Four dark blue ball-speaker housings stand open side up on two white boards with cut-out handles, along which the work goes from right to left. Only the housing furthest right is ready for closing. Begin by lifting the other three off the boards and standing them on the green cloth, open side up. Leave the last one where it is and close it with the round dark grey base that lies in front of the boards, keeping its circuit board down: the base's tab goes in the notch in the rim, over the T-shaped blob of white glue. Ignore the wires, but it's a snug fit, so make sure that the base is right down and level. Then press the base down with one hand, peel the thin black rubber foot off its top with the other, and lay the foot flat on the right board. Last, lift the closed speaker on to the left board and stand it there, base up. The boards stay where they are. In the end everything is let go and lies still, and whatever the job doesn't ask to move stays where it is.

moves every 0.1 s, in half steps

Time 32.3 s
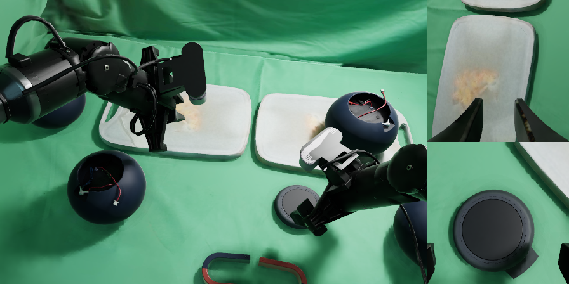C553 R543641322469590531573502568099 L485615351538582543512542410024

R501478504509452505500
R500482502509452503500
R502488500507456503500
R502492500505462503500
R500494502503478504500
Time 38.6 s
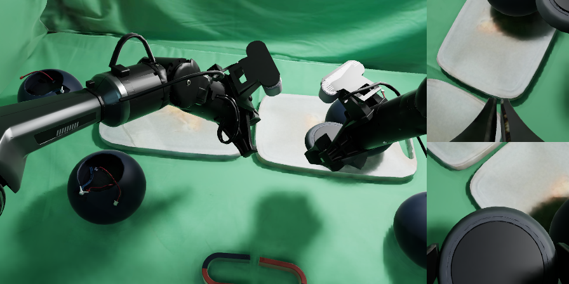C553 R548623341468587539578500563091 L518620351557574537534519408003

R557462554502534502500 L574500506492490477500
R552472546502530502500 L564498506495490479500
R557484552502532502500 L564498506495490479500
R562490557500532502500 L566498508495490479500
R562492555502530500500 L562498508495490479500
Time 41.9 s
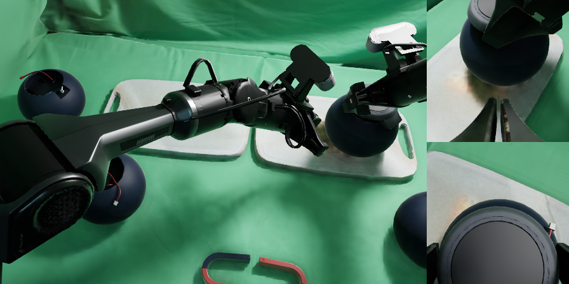C553 R571624365484586549595501530091 L544622352570561537548498412003

R501508504
R501504504
R501500504
R502500502
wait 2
R502506502
R502510502
R502512502
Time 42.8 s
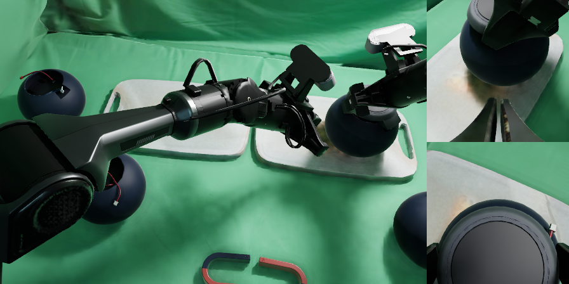C553 R571625366484586549595501530091 L544622352570561537548498412003

R500514500
R500516500
R500516500
R500514498
R500510498
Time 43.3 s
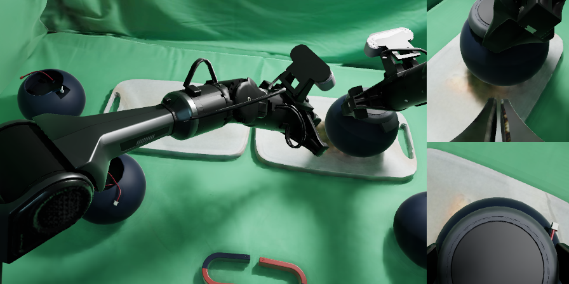C553 R571627366484586549596501529091 L544622352570561537548498412003

R500506498
R500504500
hold
R500504500
hold
hold
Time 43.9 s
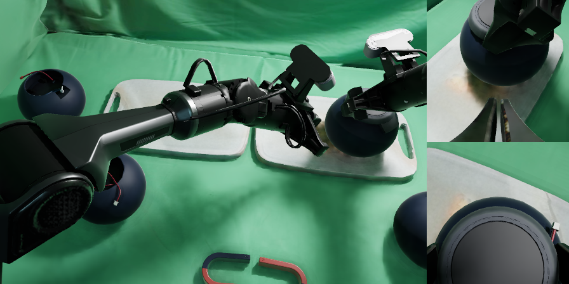C553 R571627366484586549596501529091 L544622352570561537548498412003

hold
hold
R500502498500500500514
R500502498500500500509
R500500500500500500506
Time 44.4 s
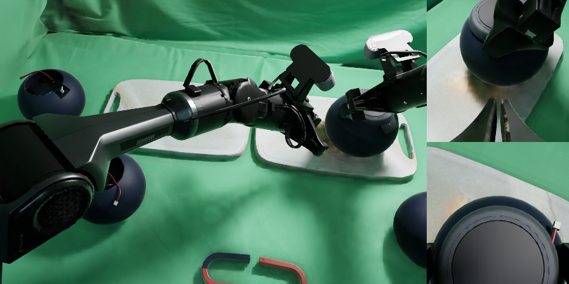C553 R571628366484586549596501529099 L544622352570561537548498412003

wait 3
R500484500
R500470500
R500462498502494500500 L507498507501504496500
R501458496502486502500 L517496516504506489500
R503464493505474503500 L531496529507512481500
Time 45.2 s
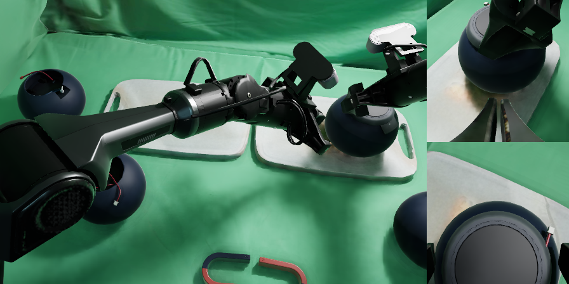C553 R572624366482585549594501533099 L547620353574557536544499410003

R501468494509464505500 L537500541506516477500
R499474492511458506500 L540500546508518472500
R497480492509458507500 L539500542508518472500
R495486493507468505500 L529502528505514481500
R495492493505472503500 L526500520503512483500
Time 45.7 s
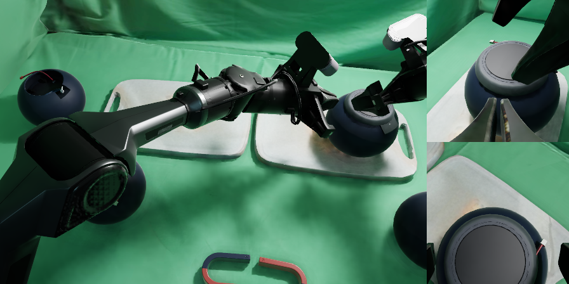C553 R573619366467580549584501555099 L554619362585542532536499407003

R493498493503476504500 L523500515502512486500
R493498493503478504500 L521500515502512486500
R495498493501480504500 L517504516500510488500
R495498493501484504500 L512504512500508490500
R495498493501484504500 L512504510498508490500
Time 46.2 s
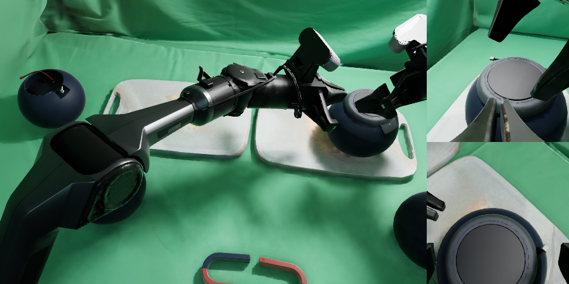C553 R573619365459578547576501565099 L558619365590534528530500405003

R495498493501482504500 L512504510498508490500
R495496493501482504500 L512504510498508490500
R495498495501484504500 L509504509498508490500
R493498493498488502500 L505506503499506494500
R493500493498492502500 L500506500497504496500
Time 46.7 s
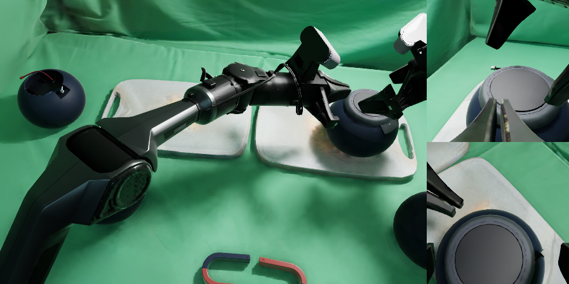C553 R573618365455577545571500571099 L560619367592529526527500404003

R493500495 L500506498
R493500495 L498504500
R493500495 L498504500
R495500495 L498504500
hold
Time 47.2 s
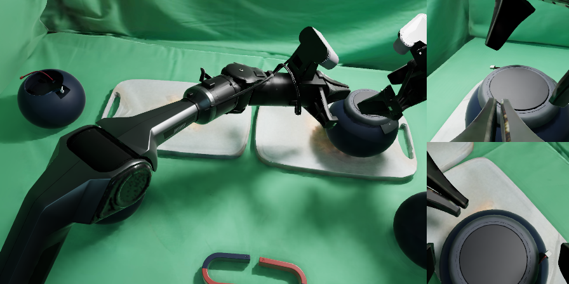C553 R573618365453577544570501572099 L560619367593529524526499403003

hold
hold
hold
hold
R498502502500500500473 L508500501
R496504503500500500473 L516500501
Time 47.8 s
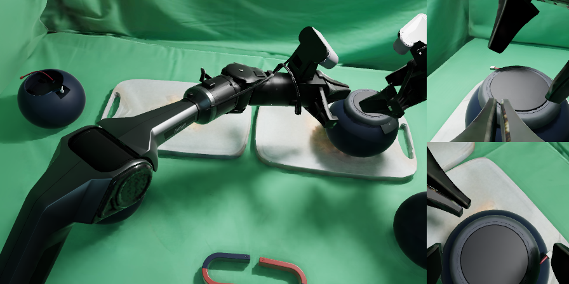C553 R573618365453577544569501572081 L561619367593528524526498403003

R492508503500500500485 L522502500
R491512506 L524504496
R487516506 L519506493
R485518506 L513508494
R489518506 L508508497
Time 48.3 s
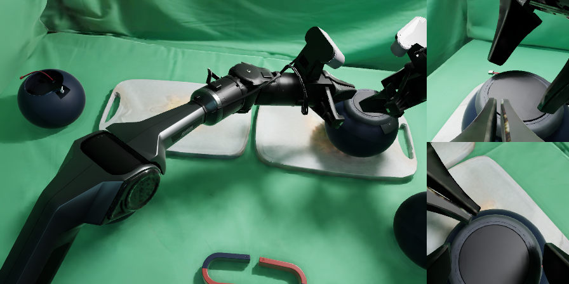C553 R572620365453577543569502572073 L563620368593528524525497403003

R489518506 L506512497
R490518504 L504512497
R492516503 L504514497
R494516503 L504518497
R494514503 L504522497
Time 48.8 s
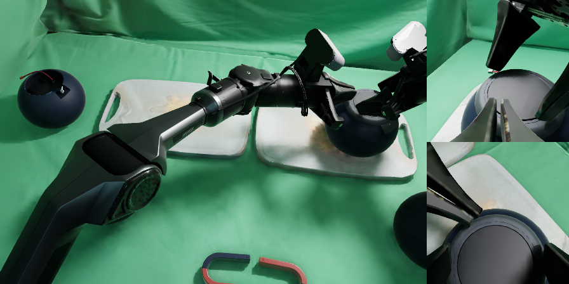C553 R572622365453577543569502572073 L564620368593527524525498403003

R494518501498502498500 L504526497
R496522501 L502526498499498504500
R496524499496500499500 L502524498499498506500
R496522499 L502518498
R496516499 L502520498499498506500
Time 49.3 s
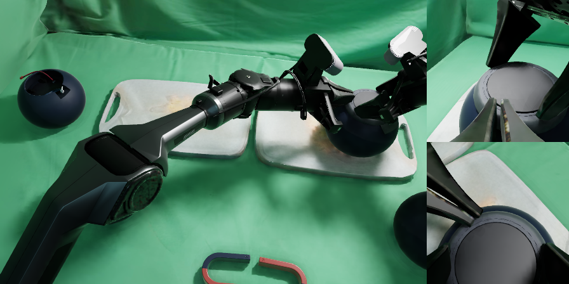C553 R571624365453577542569503572073 L564623368593528524525498403003

R496512499 L501524496497498507500
R496512499 L501524496499498506500
R496512499 L501520496
R496512499 L503518495
R496512499 L503516495
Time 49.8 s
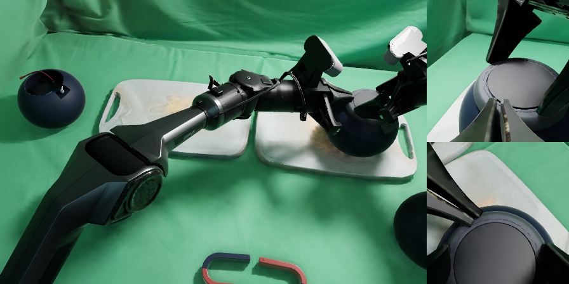C553 R571624365453577543569503572073 L563624368593529524526497403003

R496510499 L503516495
R496508499 L503516495
R496508499 L503516495
R498508498 L503516495
R498508498 L503514493
R498506498 L503514493
R498508498 L503512493
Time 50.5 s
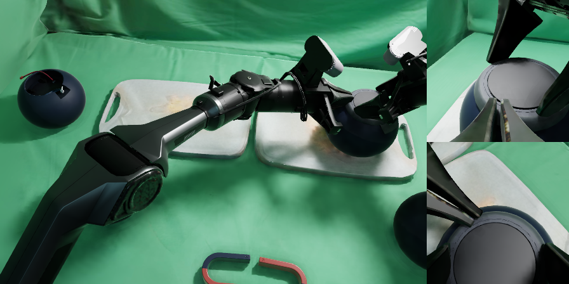C553 R571624365453577543569503572073 L563624368592530525526498404003

R496508499 L503512495
R498506498 L501512496
R498508498 L501510496
R498508498498500498487 L501512496
R498508498498500498487 L501512496
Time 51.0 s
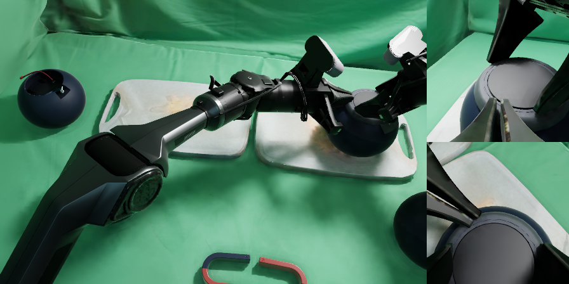C553 R572624366453577543569502572068 L563624368592530525527499404003

R495508497498500500491 L501510496
R497508496496500501493 L501510496
R500510498 L501510496
R500510498 L501510496
R500510498 L501510496
R500500500499502506500 L501508496
R498490502502502510500 L501508496
R498488502499502516500 L501508496
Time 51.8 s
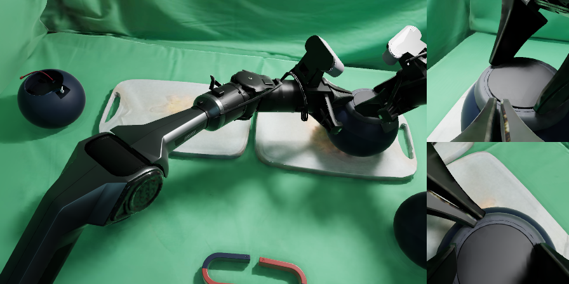C553 R571624365453577543569502572063 L563624368592530526527499404003

R500484502498502523500 L501508496
R500480502497502529500 L501508496
R501478504497502531500 L501508496
R501472504500502522500 L501508496
R503468506500502514500 L501508496
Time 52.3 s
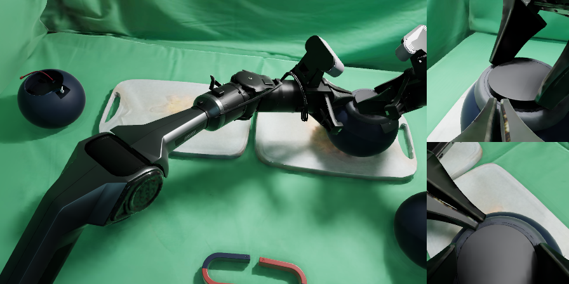C553 R571623365443571542568513572063 L563624368592530526527499404003

R503464506501502508500 L501508496
R505460505503502506500 L500508498
R505462505505502505500 L500508500
R505466505507500503500 L498506502
R505470503505500503500 L498506502
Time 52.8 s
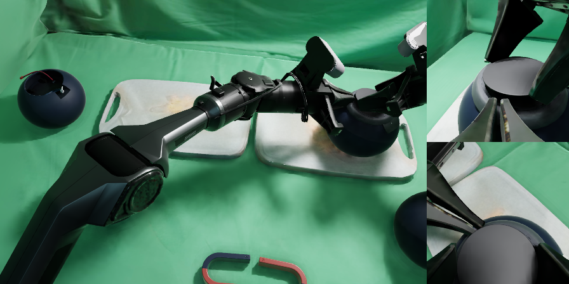C553 R571622366442570541569515571063 L564624367592530525526498404003

R505470503505500503500 L498506502
R505470503 L498506502
R505472503 L498506502
R502478502 L498506502
R502484502 L498504502
